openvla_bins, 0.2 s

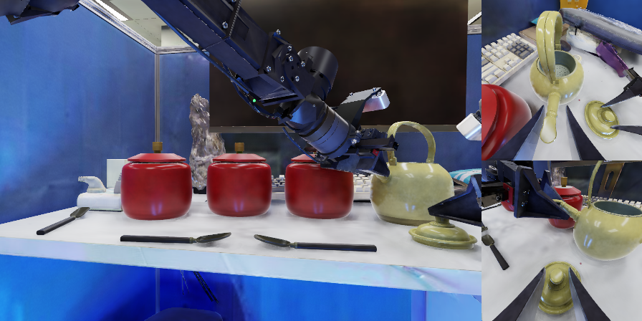R 264 64 404, -54 32 78, 82 -1 57, 35. L 213 18 498, 77 51 39, 44 2 -90, 33. Camera 116, 1 -100 -3

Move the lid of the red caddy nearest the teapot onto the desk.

129 108 126 127 127 126 128 116 119 122 128 127 127 96
